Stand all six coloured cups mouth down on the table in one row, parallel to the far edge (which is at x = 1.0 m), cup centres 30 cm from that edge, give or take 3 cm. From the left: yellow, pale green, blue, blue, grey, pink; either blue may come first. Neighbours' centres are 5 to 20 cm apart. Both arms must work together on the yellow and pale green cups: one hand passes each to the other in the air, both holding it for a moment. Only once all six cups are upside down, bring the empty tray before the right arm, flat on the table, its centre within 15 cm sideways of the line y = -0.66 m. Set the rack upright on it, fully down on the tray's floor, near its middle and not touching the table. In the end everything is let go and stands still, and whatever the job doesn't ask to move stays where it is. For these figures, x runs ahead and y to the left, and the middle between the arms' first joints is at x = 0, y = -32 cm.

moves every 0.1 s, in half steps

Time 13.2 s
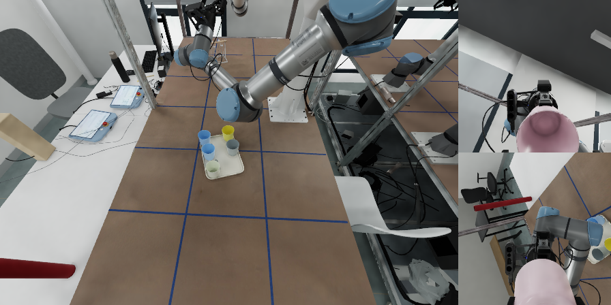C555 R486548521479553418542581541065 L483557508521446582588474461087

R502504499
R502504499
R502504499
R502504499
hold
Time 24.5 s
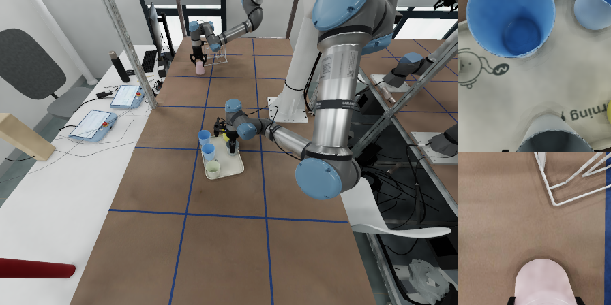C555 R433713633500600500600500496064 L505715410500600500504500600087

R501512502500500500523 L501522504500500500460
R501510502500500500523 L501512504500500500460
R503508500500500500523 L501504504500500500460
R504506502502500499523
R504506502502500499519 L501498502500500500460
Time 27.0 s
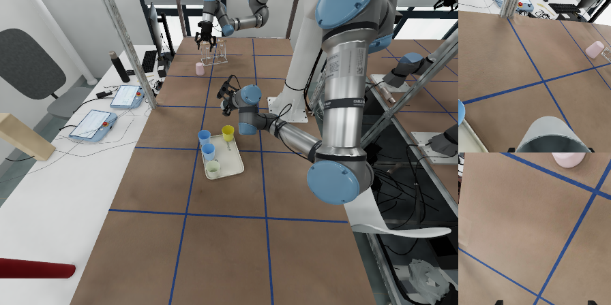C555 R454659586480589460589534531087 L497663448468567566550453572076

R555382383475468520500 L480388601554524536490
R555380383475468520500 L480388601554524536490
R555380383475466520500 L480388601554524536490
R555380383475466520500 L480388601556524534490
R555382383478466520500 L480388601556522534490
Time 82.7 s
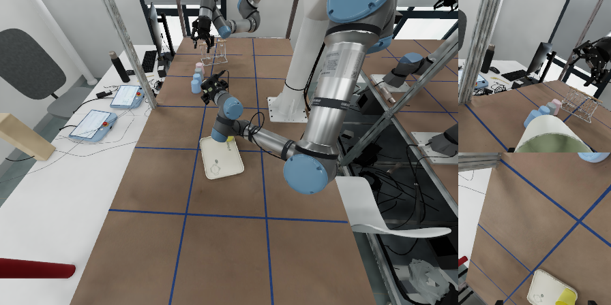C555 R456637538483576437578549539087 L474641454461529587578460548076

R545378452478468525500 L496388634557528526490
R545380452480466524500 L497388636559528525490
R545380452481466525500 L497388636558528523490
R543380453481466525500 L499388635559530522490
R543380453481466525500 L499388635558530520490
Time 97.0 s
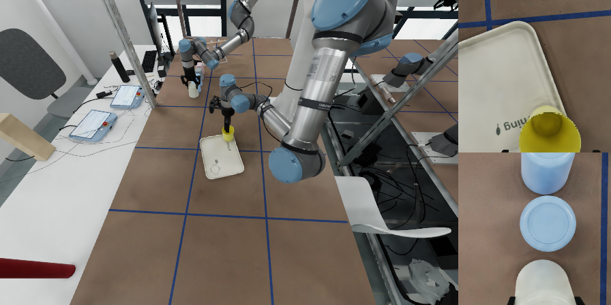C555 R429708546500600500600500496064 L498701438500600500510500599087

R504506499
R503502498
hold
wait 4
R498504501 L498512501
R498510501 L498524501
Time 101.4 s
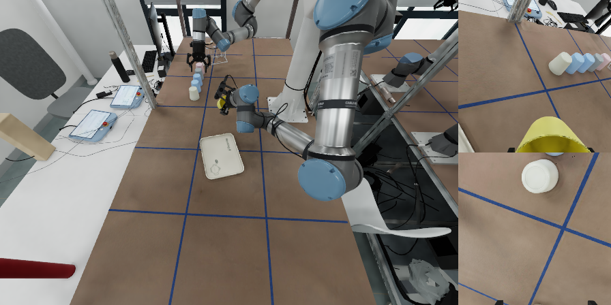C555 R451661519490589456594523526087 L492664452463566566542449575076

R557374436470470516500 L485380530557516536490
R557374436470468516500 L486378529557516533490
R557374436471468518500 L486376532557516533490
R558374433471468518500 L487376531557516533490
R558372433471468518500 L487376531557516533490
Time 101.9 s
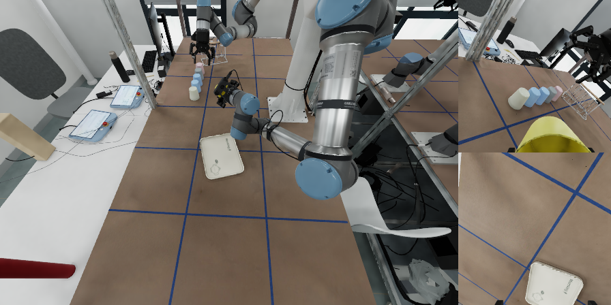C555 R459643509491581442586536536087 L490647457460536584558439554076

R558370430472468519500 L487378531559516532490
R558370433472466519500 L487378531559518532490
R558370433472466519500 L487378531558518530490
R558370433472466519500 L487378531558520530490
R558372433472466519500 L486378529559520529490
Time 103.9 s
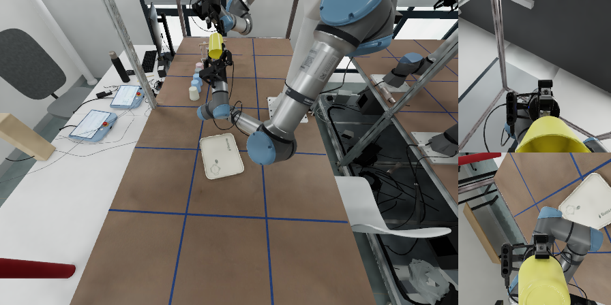C555 R484591480508553416549572550087 L485597470491447584587455481076

R500496503
hold
hold
hold
hold
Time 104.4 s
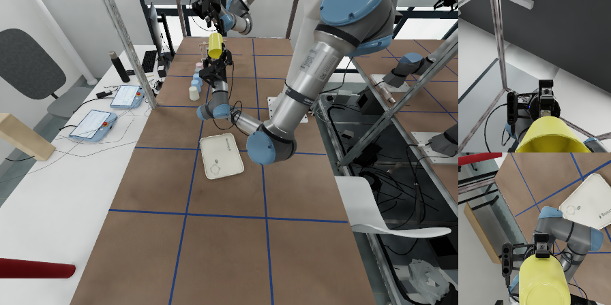C555 R484590480508553416548572550087 L484597470491447584587455481076

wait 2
R500508490 L500494507
R502514482 L498488518
R502518474499500498492 L498484526
R503522469499500498492 L499480530
R502516474500500500485 L498484526
R502512482500500500485 L500488517
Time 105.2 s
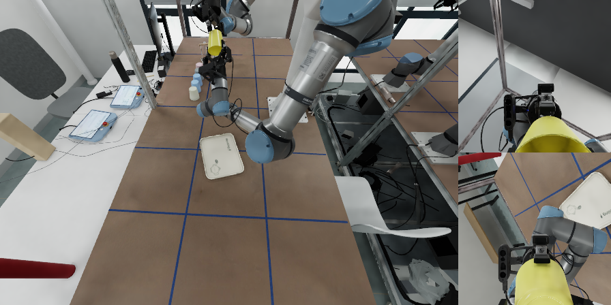C555 R484593478508553416549572550080 L484594473491447584587455481076

R501508487500500500486 L501494512
R501506492500500500487 L500496507
R501504494500500500486 L502498506
R501502494500498500487 L502500503
R502500496500498500476
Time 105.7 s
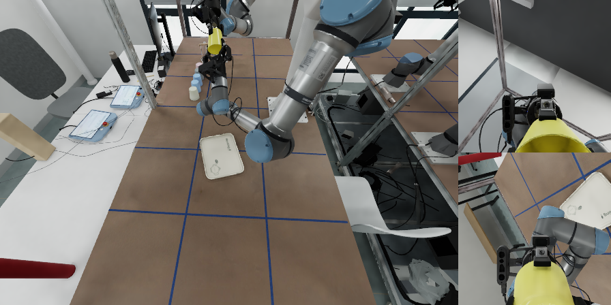C555 R484593477508553416548572550066 L484594474491447584587455481076

R503500498500498500477
R502500499500500500460
R501500502500500500460
R501500502500500500460
hold
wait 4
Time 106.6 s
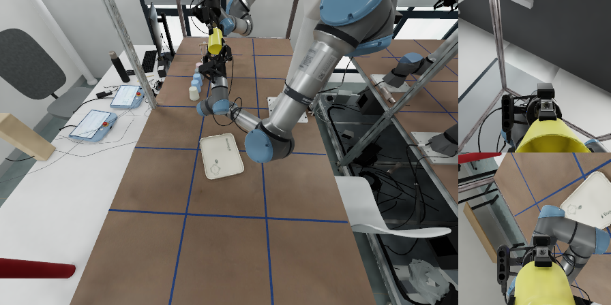C555 R484593476508553416548572550064 L484594474491447584587455481076

L498500501500500500514
L500500500500500500512
L500500500500500500512
L500500500500500500512
R501480502 L501490487500500500511
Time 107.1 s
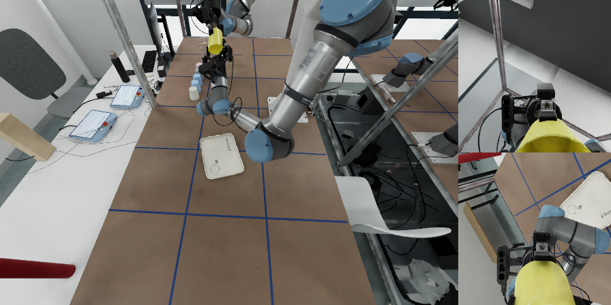C555 R484593476508553416548572550064 L484594474491447584587455481088

R500462503 L502482472
R500434503 L505468451
R500410503 L504458432
R500408503 L505456431
R500412503 L505458433
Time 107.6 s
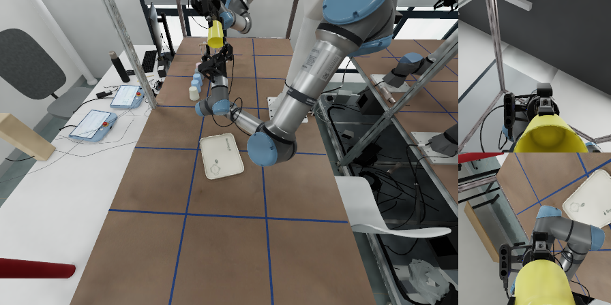C555 R484585476509553416548572550064 L485589468492447584587455480087

R500434503 L505470451
R498456501 L502482467
R498474501 L501490480
R498484501 L499496488
R497492502 L500498493
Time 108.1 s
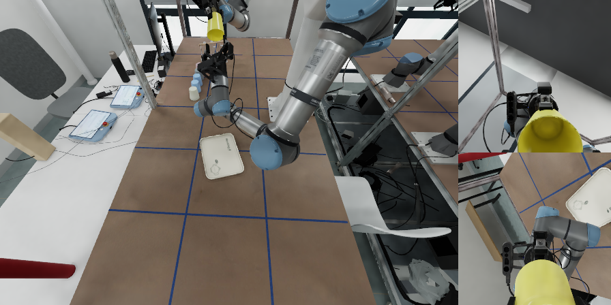C555 R484578476509553416548572550064 L485586463492447584587455480087

R497494502 L498500494
R497496502 L499502496
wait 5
L497502502
L492512506495498496500
L482526510488494494500
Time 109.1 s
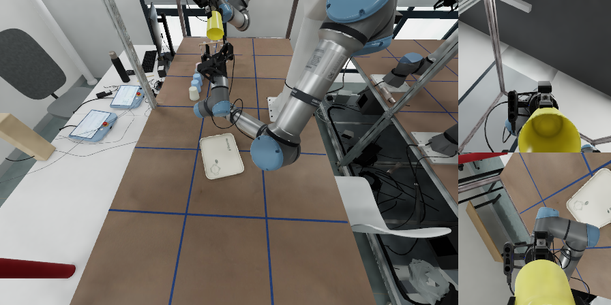C555 R484577477508553416548572550064 L485586463491447585587455481087

L470544516479490490500
L458566520470484485500
L448588519460480481500
L437614517452476477500
L426638510445472473500
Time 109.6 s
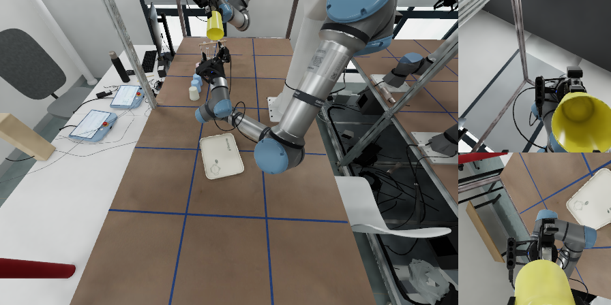C555 R484577477508553416548572550064 L479597466480463591584446497087

L421664499438468467500
L418688484432466462500
L420710466427464458500
L424732443424464453500
L434748419420464448500
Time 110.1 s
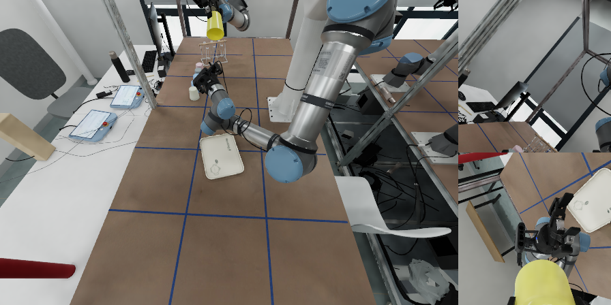C555 R484577477508553416548572550064 L467621464462497592572436528087

L454694430438472460500
L463702409438472456500
L476708385435470453500
L487728355431468446500
L496682379445474456500
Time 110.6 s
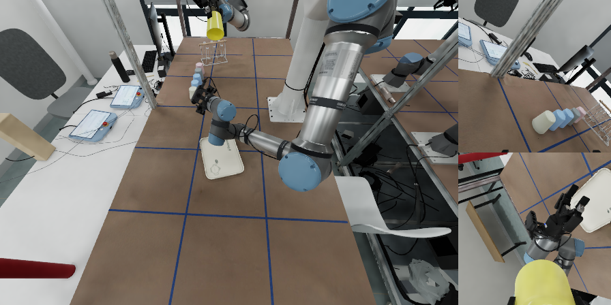C555 R484578477508553416548572550064 L461654450452539579549437561087

L510688357442472452500
L528690337440470449500
L547700312436468443500
L542656344451474454500
L558652331450472452500
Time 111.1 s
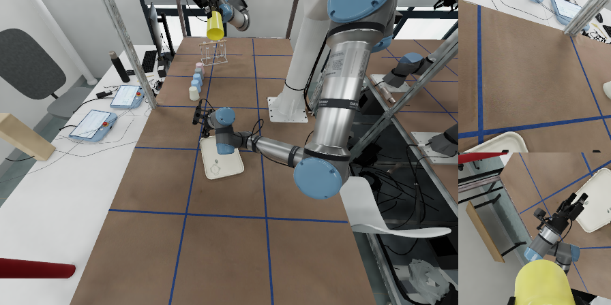C555 R484578477508553416548572550064 L464686425458575551520453586087

L572644320450470449500
L590642303448468446500
L576610343459474455500
L586600340459474455500
L594588342462474456500
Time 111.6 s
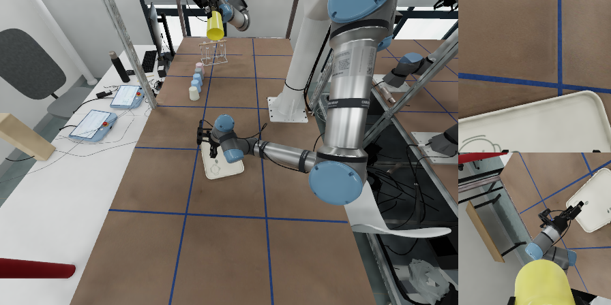C555 R484578477508553416548572550064 L475705399474593526497472596087

L604582338462472456500
L608572340464472455500
L604560352467474460500
L594546373470478465500
L577534397478482472500
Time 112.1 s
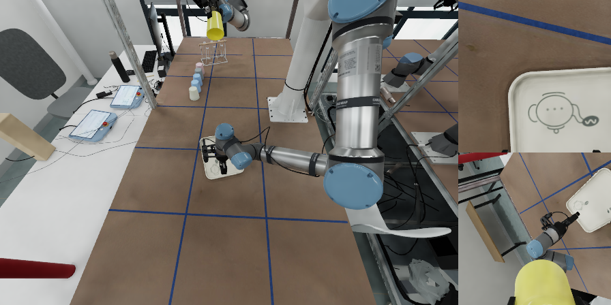C555 R484578477508553416548572550064 L490715376492600506480492598087

L558522426483486480500
L538514454490490485500
L523508474494494492500
L511504488497498495500
L505502494
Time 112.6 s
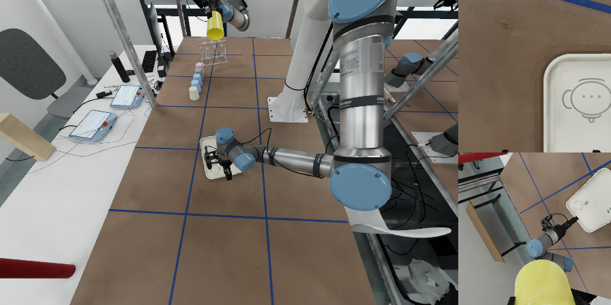C555 R484578477508553416548572550064 L496718369500600500475500597087

hold
hold
hold
R485514496502504496490
R443556488509516489490
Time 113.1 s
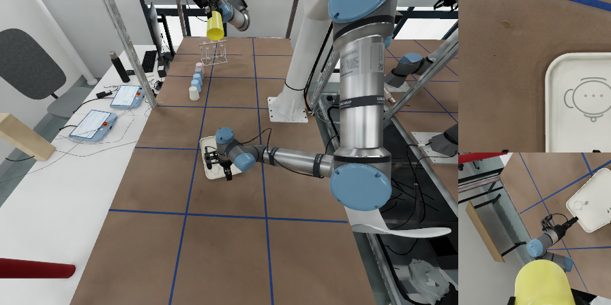C555 R483578477508553416549572550064 L496718369500600500475500597087

R381622480522536475490
R317706482537558462490
R339686486533550467490
R305756504545564459490
R356702510535548470490
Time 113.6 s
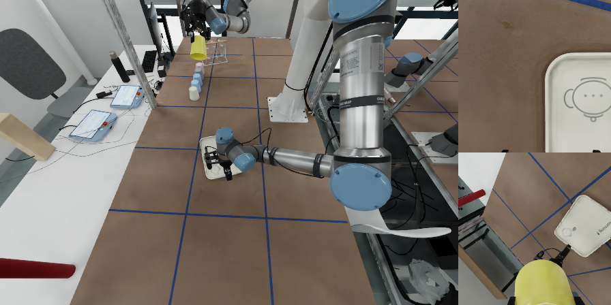C555 R464599474499564423568557546064 L496718369500600500476500597087

R329778538550564463490
R373720538539550473490
R355800579555564464490
R394736569544550472490
R389806617561562465490
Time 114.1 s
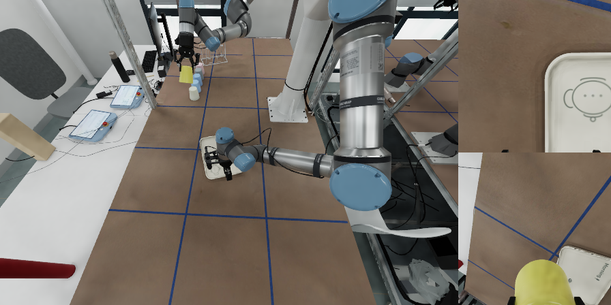C555 R439641482491582444589532532064 L496718369500600500476500597087

R421738596548546474490
R428792645563556471490
R452722616548542478490
R464758659561548475490
R479692624547534480490
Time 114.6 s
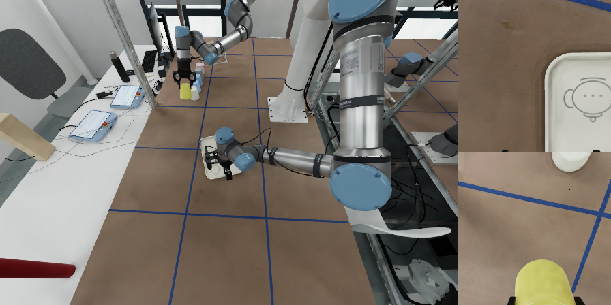C555 R429679501492596472598512513064 L496718369500600500476500597087

R491708652553538478490
R505696657554536479490
R510666640546530482490
R512618604535522488490
R510572564521512492490
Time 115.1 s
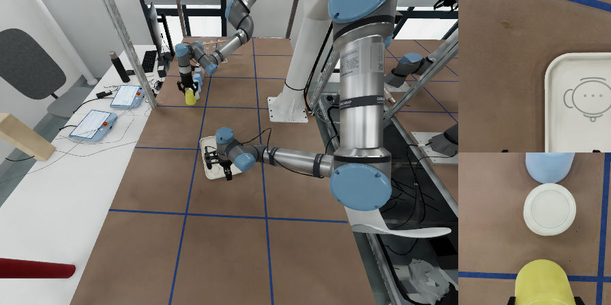C555 R428704520498600495600502499064 L496718369500600500476500597087

R508538533512506496490
R505518514506502498490
R503510505
R503506500
hold
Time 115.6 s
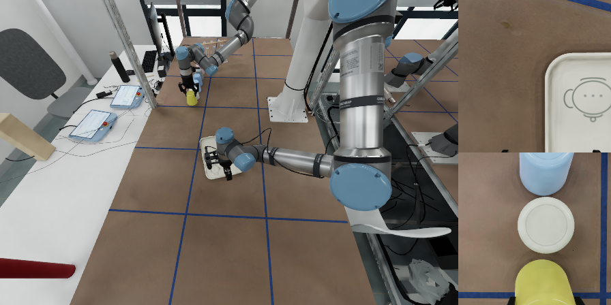C555 R429709525500600500600500496064 L496718369500600500476500597087

hold
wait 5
R500508503
R499518506
R499524506
R501528504
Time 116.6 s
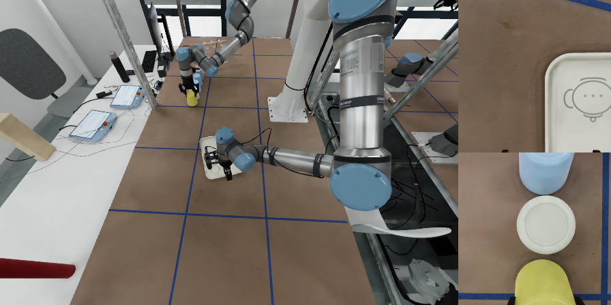C555 R429710525500600500600500496064 L496718369500600500476500597087

R500526503
R501522502
R501518502
R501512502
R500508500500502500524
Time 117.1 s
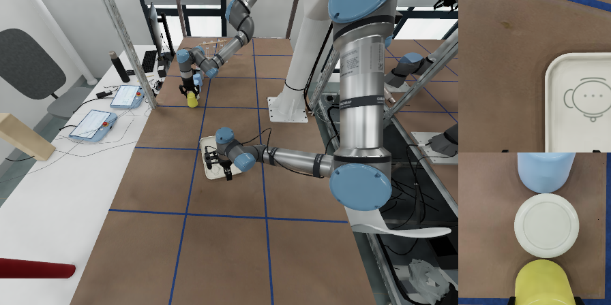C555 R429714525500600500600500496064 L496718369500600500476500597087

R500506500500502500524
R500504500500502500524
R500504500500500500524
R500502500500500500520
R500500500500500500505
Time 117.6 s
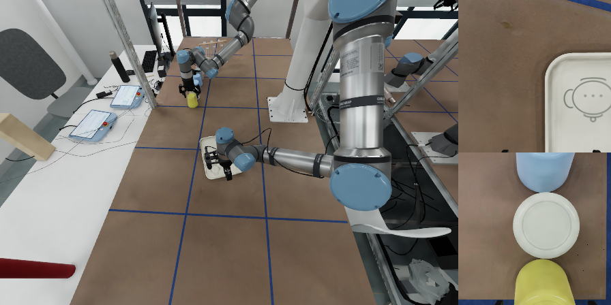C555 R429714525500600500600500496087 L496718369500600500476500597087

R500480500
R500462500
R500428503500496500500
R498402511500494500500
R501378533500484500460
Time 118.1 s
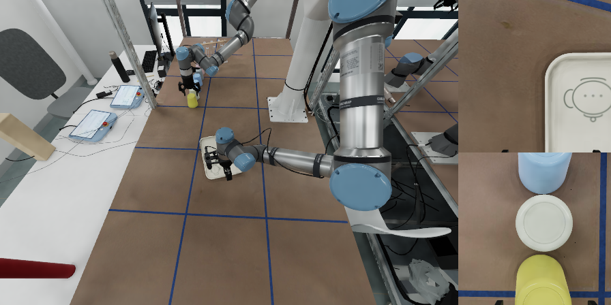C555 R429707524500600500600500497087 L496718369500600500476500597087

R507364551500476500460
R513366581500468500460
R520372606500464500490
R524384625500460500460
R528392639500460500473
